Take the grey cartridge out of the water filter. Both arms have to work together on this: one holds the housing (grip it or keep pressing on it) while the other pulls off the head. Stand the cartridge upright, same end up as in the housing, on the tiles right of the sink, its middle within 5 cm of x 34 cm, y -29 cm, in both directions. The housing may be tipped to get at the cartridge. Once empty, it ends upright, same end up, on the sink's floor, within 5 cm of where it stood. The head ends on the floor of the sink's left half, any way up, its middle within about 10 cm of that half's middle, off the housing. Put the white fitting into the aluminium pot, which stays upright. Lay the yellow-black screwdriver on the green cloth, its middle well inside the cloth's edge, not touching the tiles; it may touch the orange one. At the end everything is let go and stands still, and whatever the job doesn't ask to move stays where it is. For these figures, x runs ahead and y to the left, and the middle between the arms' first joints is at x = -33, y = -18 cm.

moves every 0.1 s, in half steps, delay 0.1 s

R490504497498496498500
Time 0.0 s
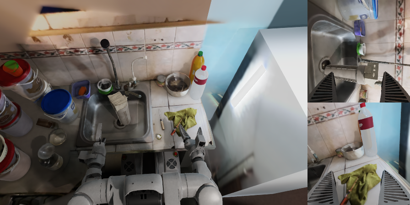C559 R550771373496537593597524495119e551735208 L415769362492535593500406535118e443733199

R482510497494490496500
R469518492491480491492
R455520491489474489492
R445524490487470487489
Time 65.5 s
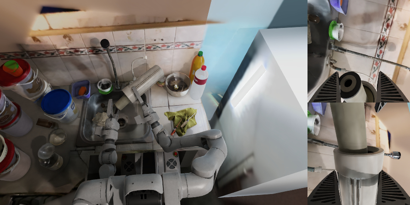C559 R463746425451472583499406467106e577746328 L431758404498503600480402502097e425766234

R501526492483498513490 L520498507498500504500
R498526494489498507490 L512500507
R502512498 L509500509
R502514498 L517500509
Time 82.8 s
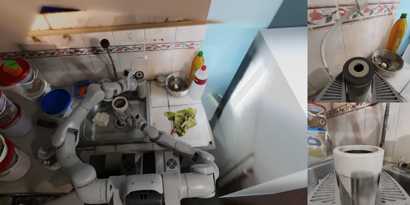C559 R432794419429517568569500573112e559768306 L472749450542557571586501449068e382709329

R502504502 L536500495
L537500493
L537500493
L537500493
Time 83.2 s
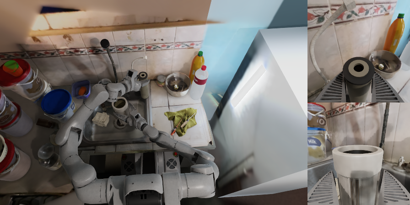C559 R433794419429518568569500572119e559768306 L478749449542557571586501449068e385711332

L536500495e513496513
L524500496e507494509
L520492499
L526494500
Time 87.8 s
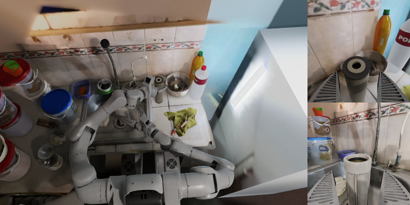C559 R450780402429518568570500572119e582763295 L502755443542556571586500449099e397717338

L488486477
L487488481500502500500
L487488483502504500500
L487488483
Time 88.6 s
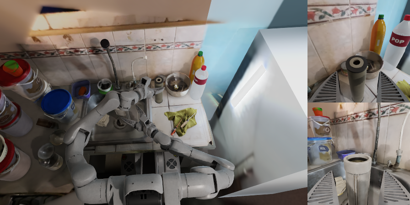C559 R450780402429518568570500572119e582763295 L499749436545555570584500446099e391716335

L493492487
L493492487500502500500
L493494489
L495496490500502498500
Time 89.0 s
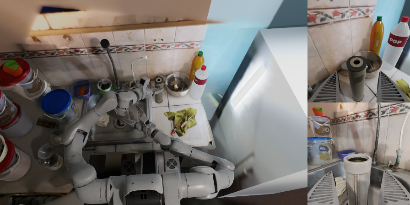C559 R450780402429518568570500572119e582763295 L497747434546554570583500445099e389716333

L497496492
L497496492500502500500
L497494492
L497494492500502500500
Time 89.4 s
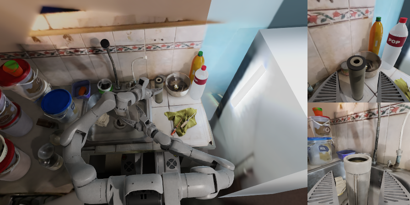C559 R450780402429518568570500572119e582763295 L496746433547554570583500444099e388715332

L497492492502502500500
L497494490
L497496490500504500500
L497496492
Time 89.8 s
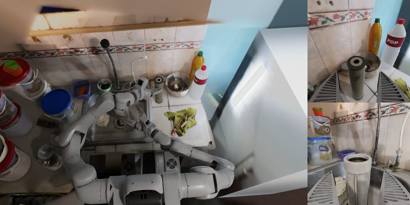C559 R450780402429518568570500572119e582763295 L496745432548553570582501443099e386715331

L497494492
L499492492500502498500
L496496496
Le492492497
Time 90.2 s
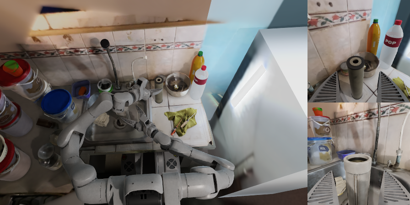C559 R450780402429518568570500572119e582763295 L495744430549553569581500442099e385714330

Le496490500
L500496500
L502496498
L502498498
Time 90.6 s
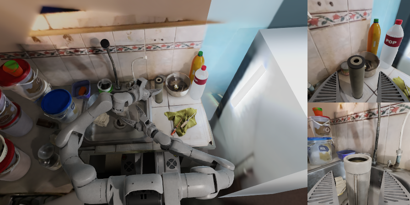C559 R450780402429518568570500572119e582763295 L495744430549553569581500442099e384714330

hold
hold
hold
hold
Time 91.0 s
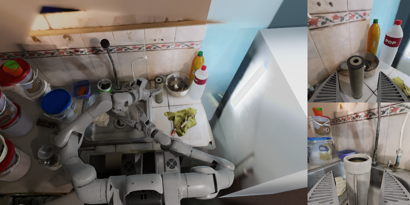C559 R450780402429518568570500572119e582763295 L495744430549553569581500442099e384714330

hold
hold
hold
hold
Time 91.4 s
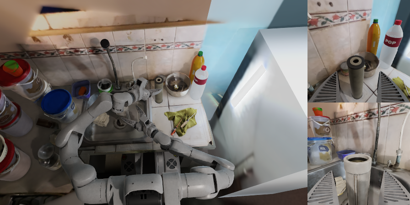C559 R450780402429518568570500572119e582763295 L495744430549553569581500442099e384713330

hold
hold
hold
hold
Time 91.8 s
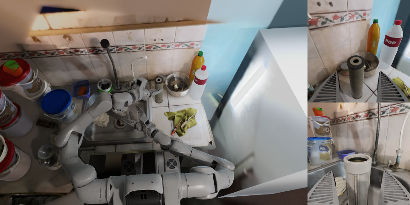C559 R450780402429518568570500572119e582763295 L495744430549553569581500442099e384713330

done
